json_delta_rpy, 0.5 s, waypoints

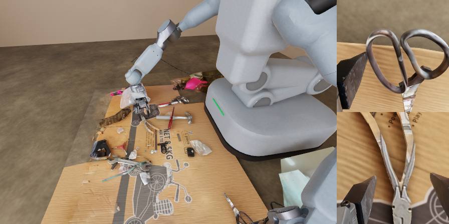R 480 -167 43, -12 36 -92, 94 33 1, 57. L 123 545 45, -2 -26 -96, 99 12 -5, 78. Camera 457 643 796, -14 -74 -66, -98 18 0

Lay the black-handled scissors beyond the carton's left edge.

{"right": {"position": {"x": -3.8, "y": 6.5, "z": -34.9}, "rotation": {"roll": -0.2, "pitch": -0.5, "yaw": -0.2}, "grip": 0.18}, "left": {"position": {"x": 0.7, "y": 0.4, "z": -19.8}, "rotation": {"roll": 0.1, "pitch": 0.5, "yaw": 0.0}, "grip": 0.93}}
